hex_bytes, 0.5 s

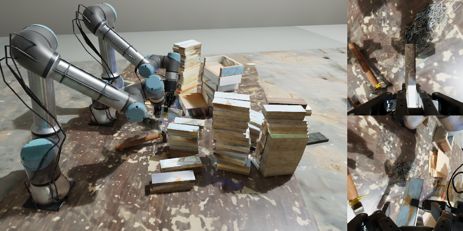R -77 636 1165, 1 73 68, 4 -68 73, 79. L -36 704 1259, -13 90 -42, 53 42 74, 19. Camera 819, 0 51 86, 100 0 0

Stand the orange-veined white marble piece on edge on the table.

78A74B6D493D7E08461A68AF8388E967496DBB2FFF
